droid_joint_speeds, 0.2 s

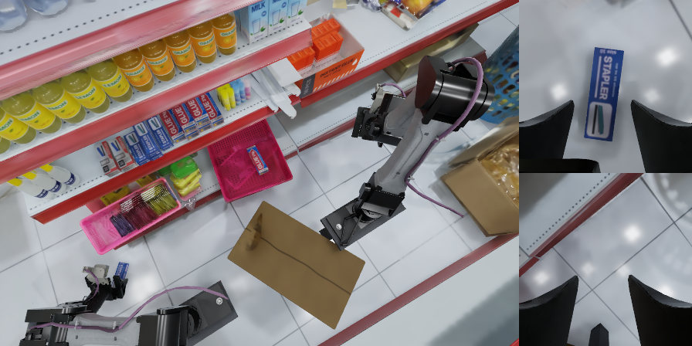R joints -46 114 26 38 -4 -5, 227 -495 324, 48 -41 -78, -64 -77 0, 61. L joints 62 198 127 -25 45 97, 265 571 28, 59 -39 -71, -53 -84 2, 70. Camera 14 59 1154, 30 -17 -94, -50 -87 0

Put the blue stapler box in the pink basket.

[0.00, 0.00, 0.00, 0.00, 0.00, 0.00, 0.29, 0.00, -0.01, -0.02, 0.02, -0.01, -0.02, 0.20]
